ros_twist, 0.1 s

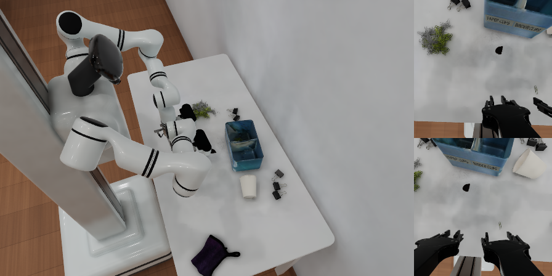R 226 -151 72, 0 2 -100, 11 -99 -2, 61. L 223 -9 61, 0 0 -100, 4 -100 0, 28. Camera 129 -678 1088, 20 54 -82, 94 -34 0

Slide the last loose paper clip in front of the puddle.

right_twist: {linear: {x: 0.008, y: -0.016, z: -0.035}, angular: {x: -0.02, y: 0.02, z: 0.06}}
right_gripper: {position: 0.062}
left_twist: {linear: {x: 0.000, y: 0.000, z: 0.000}, angular: {x: 0.00, y: 0.00, z: 0.00}}
left_gripper: {position: 0.027}
